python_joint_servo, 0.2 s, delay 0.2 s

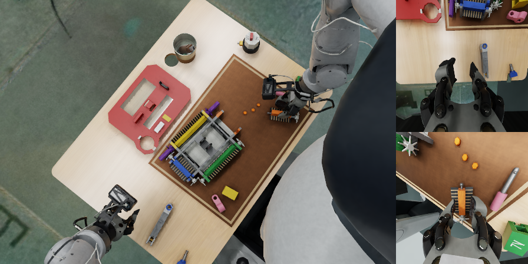R joints -8 -60 -90 -93 30 -11 -34, 159 -266 32, 10 46 -88, 41 -83 -38, 33. L joints 1 -52 64 -70 43 -22 30, 349 260 123, -1 -57 -82, -100 0 0, 30. Camera 224 105 1109, 10 -14 -98, -80 -60 0
right.servo_j([-0.145, -1.046, -1.572, -1.616, 0.520, -0.187, -0.585])
right.gripper.move(0.033)
left.servo_j([0.011, -0.907, 1.113, -1.226, 0.751, -0.376, 0.518])
left.gripper.move(0.030)

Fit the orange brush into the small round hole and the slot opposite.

right.servo_j([-0.150, -1.050, -1.569, -1.611, 0.520, -0.190, -0.583])
right.gripper.move(0.000)
